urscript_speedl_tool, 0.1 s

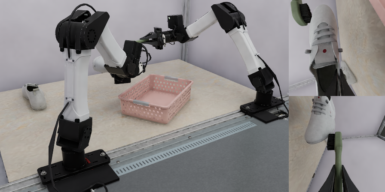R -9 333 1407, -92 5 -38, -8 -100 5, 14. L -120 400 1166, -40 31 86, 7 95 -31, 6. Camera 555, 0 40 92, 100 0 0

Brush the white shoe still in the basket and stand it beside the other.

speedl(in_tool([0.033, 0.199, -0.035, 0.00, -0.05, -0.15]), a=5) # right
rq_move(255) # right
speedl(in_tool([0.002, -0.005, 0.000, 0.02, 0.01, -0.03]), a=5) # left
rq_move(255) # left
